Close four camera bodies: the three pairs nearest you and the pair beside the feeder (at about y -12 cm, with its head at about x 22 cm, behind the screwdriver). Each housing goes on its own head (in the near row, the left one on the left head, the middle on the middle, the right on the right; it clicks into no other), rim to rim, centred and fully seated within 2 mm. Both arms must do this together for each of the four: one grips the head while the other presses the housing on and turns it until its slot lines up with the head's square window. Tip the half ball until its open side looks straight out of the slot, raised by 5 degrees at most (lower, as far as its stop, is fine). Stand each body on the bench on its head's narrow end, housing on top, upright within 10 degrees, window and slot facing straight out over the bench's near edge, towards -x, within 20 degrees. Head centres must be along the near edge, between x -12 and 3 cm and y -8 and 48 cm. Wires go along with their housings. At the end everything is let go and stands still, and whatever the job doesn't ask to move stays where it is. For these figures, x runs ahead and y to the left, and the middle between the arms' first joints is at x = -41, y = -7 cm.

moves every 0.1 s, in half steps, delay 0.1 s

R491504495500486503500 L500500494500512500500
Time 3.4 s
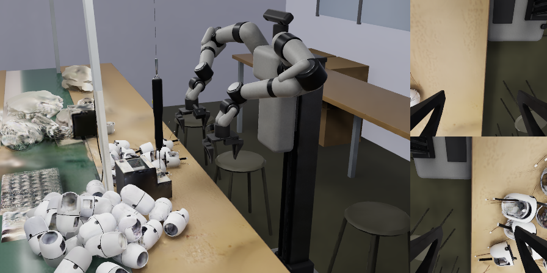C520 R489675743506600499407505464089e514587815 L518675662503600503594496535089e584587627

R483508492502474504500 L497500486500522503500
R478510488502468504500 L499500480500528500500
R477508487500466506500 L502500469497528500500
R486506492502476504500e494482486 L499500477497520500500e507468510
R487508493503476503500e492482485 L501500479500520500500e506470511
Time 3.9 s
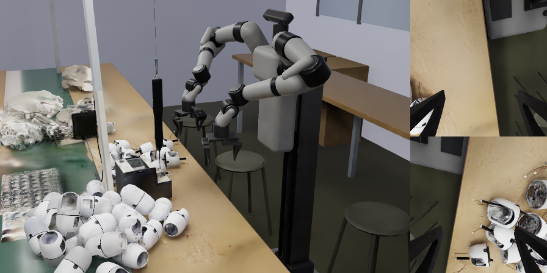C520 R484676740501600500418501443089e513586813 L517675661503600503599496515089e586584627

R477506487500470506500 L492496476500526503500
R477502487499474507500 L489492482499522504500
R484508493502476504500 L496498475497520503500
R481510491502470504500 L496498475499526501500
R484510493503476503500 L496498477499522501500
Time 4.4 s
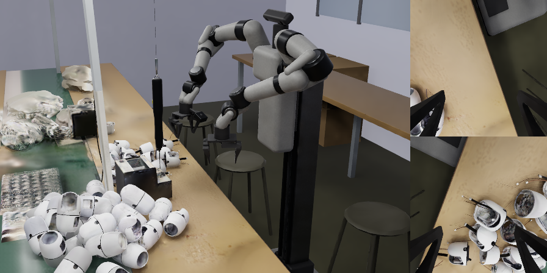C520 R480678737496600499433497426089e512585811 L517676659503600504600497494089e588580628

R486508492503476503500 L495496473497520503500
R480508489503470506500 L495496476499526501500
R483506492502476504500 L496496475499520501500
R481506491502476504500 L495496476499522501500
R477508489502468507500 L496496477499528501500
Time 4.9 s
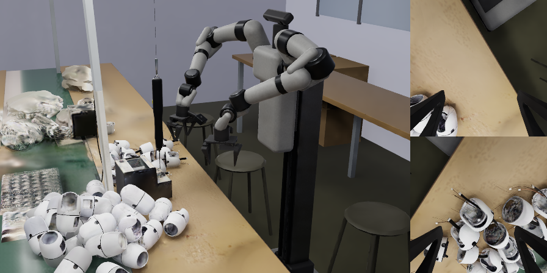C520 R476679734493600499452496413089e510586809 L517676655503600504596498474089e589579628

R481508491500476506500 L495496476497520503500
R483508489502476504500 L498498476499520501500
R478508485500470506500 L498498476499526501500
R481506488499476504500 L495498476499520501500
R483508489499476504500 L495500482499522501500
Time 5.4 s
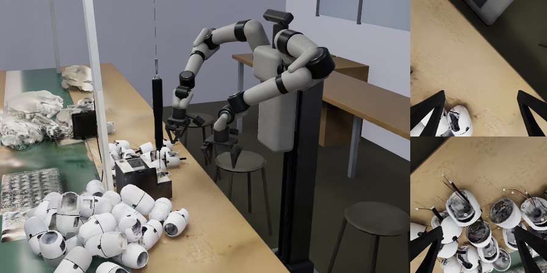C520 R471681732489599498475495403089e507587806 L516675651503600503589498454089e589578628

R477510487500468506500 L495500479500528503500
R481508488500476506500 L497500483500522503500
R484508485499476504500 L497500486501520501500
R481510485499468504500 L494500486501528501500
R481508488499476504500 L494500483500522503500
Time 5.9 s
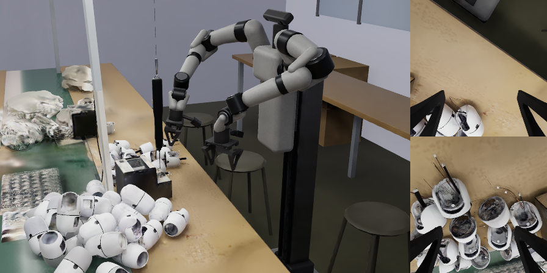C520 R466682728485599495499495400089e505589803 L516675647504600502578498437089e588578628

R484510488500476506500 L495500487501522501500
R485512486502470504500 L497500486501526501500
R485510489500476503500 L494500483501520501500
R487508488500478503500 L495502487501520501500
R487510488500476503500 L497502489501522501500
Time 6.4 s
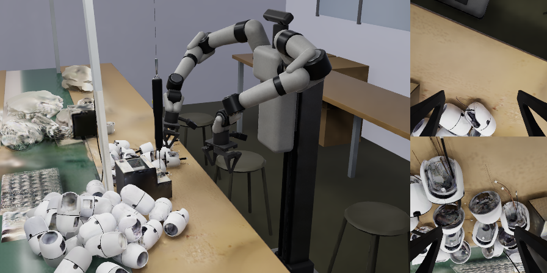C520 R461684726482598492519496402089e503591800 L516675643504600501565499424089e587579628

R484510488499476504500 L495500487501522501500
R491508492499484501500 L497500492501514501500
R494510495500486500500 L497500492501512501500
R493512493500484500500 L498500493501514501500
R491512492500484503500 L498500490501514501500
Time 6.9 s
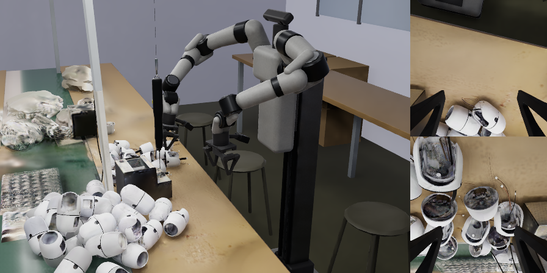C520 R458685723480597489537497407089e500593796 L515675641503600501552499414089e585581627

R496510493500486503500 L498500493501512501500
R496510493500488500500 L498502493503512500500
R496508496500490500500 L497500494503508500500
R497510497 L498500496500506500500e492496503
R501512499 L500500497500506500500
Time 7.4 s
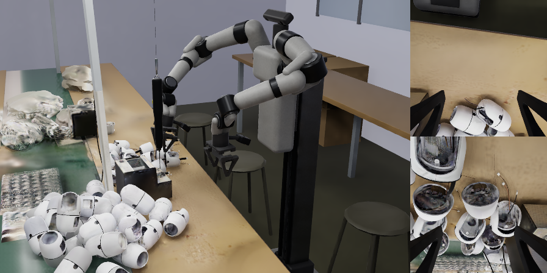C520 R455686722479597487547498412089e499594794 L515675639503600502544500410089e583582627

R501514501500496497500 L498498496500508500500
R500514500 L497498494501506501500
R500514500500498500500 L497498494501506501500
R501514499500496500500 L497496494501506501500
R501514499 L498498496500506500500
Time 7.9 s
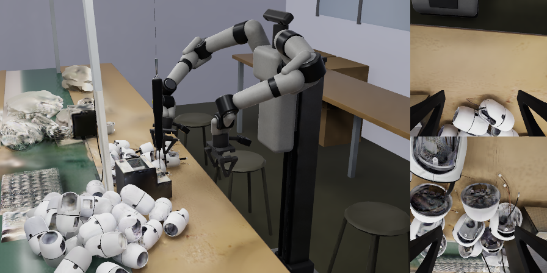C520 R455689721479597486549498413089e499596793 L515676639503600502539500408089e582581627

R501514499 L498498496500506500500
R501514499499498499500 L498500496501506501500
R500514500500496500500 L497500494501506501500
R501510501 L501500496
R504506501
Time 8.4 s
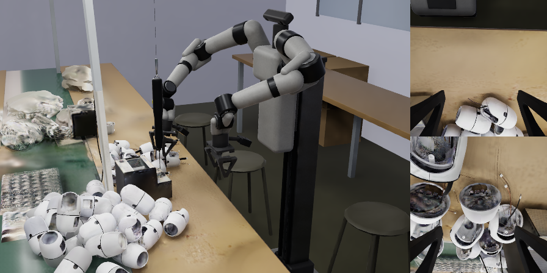C520 R454691721479597486551499414089e498597792 L515675638503600501535500406089e582582627

R504506501
R504506501
R504506501
R503504503
hold
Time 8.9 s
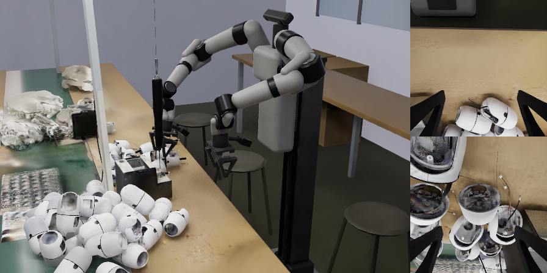C520 R454691721479597486552498414089e498598792 L515675638503600502534501406089e582582627

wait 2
R500512500
R501524499
R501532496499498499500
R503530494
R501518496
R501516496
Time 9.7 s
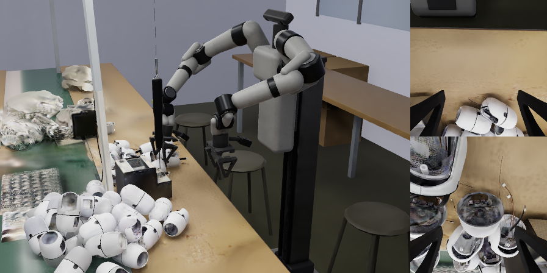C520 R455697721481597486553498415089e498601790 L515675638503600502534501406089e582582627

R497516494
R497520494
R498518493
R497516492
R496512493
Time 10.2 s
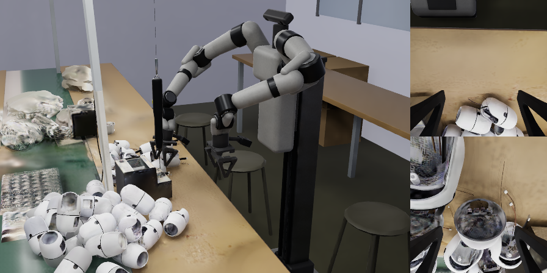C520 R455702721481597486553498415089e497604789 L515675638503600502534501406089e582582627

R496510496
R494506495
R496506493
R496506493
R496508493
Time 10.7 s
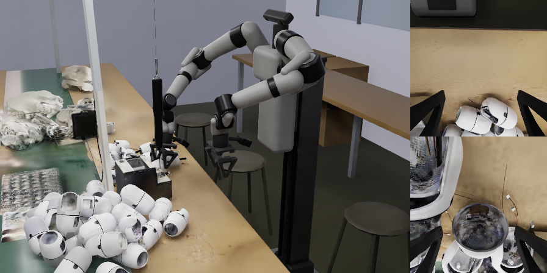C520 R455705721481597486553498415089e497606788 L515675638503600502534501406089e582582627

R494508495
R494508495
R496508493
R496506493
R496506493
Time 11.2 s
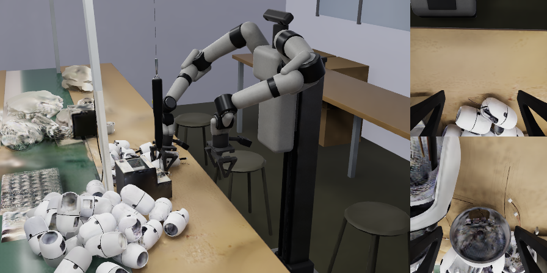C520 R455707721481597486553498415089e497607787 L515675638503600502534501406089e582582627

R494506495
R496508496
R497506494
R497502494
R494498495
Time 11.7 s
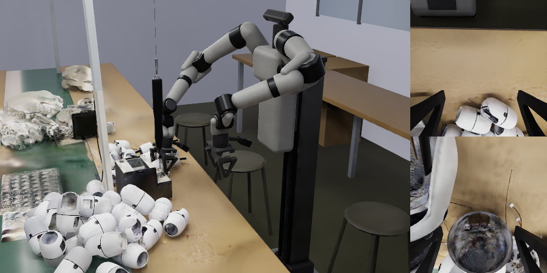C520 R455709720481597486553498415089e497609786 L515675638503600502534501406089e582582627

R494498495
R494498495
R497498497
hold
hold
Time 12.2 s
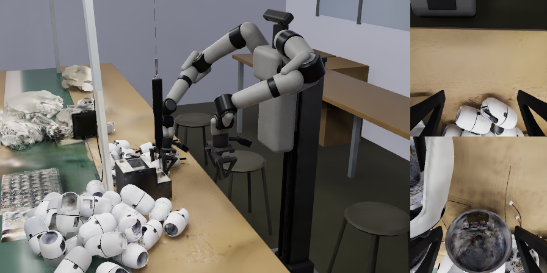C520 R454709720481597485553498415089e497609786 L515675638503600502534501406089e582582627

hold
R500500500500498500493
R500500500500498500493
R500500500501500501486
R500500500501500501486
R500500500500500500486
R499500501500500500486
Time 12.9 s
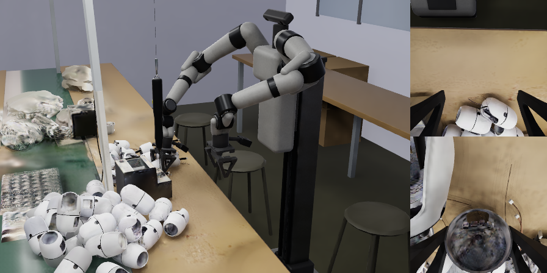C520 R454709720480597485553498415070e497609786 L515675638503600502534501406089e582582627

R503500500500500500493
R500500500500500500493
R500488503500500500493
R502476504
R503468506
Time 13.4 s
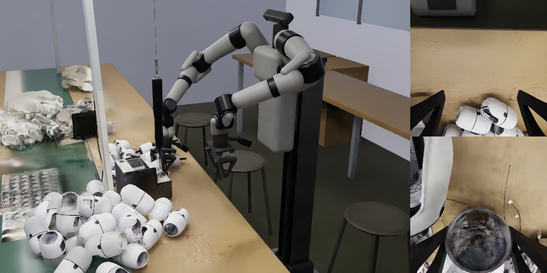C520 R455708719481597485553497416070e497608786 L515675638503600502534501406089e582582627

R496466510
R498472511
R500474508
R503472508
R503468506
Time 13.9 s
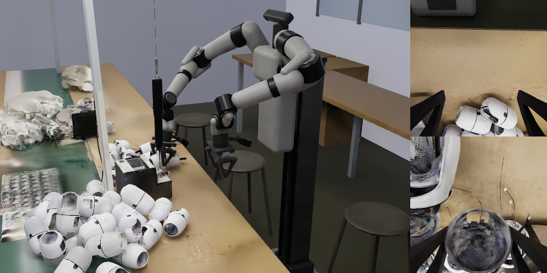C520 R454701720480597484553497415070e497604789 L515675638503600502534501406089e582582627

R502466507
R502468507
R503468508
R503468508501502499490
R502474507
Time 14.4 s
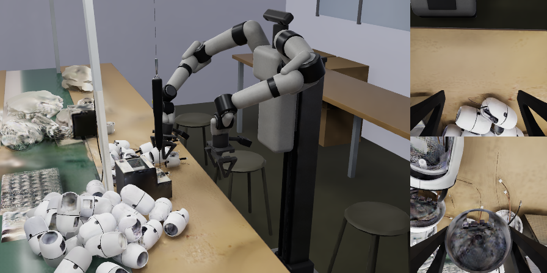C520 R455694720480597484553497415070e498599791 L515675638503600502534501406089e582582627

R506476500498506493490
R514478494497512486490
R517476488495514485490
R508480491495510490490
R511490491495512487490
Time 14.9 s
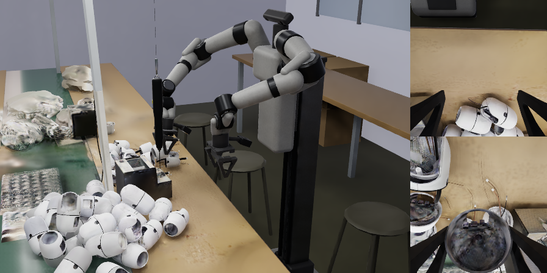C520 R458689718487598483546490412070e498596792 L515675638503600502534501406089e582582627

R517496488495516482490
R518498484494518480490
R521502481494518480490
R526506475492518479490
R519506477492518482490
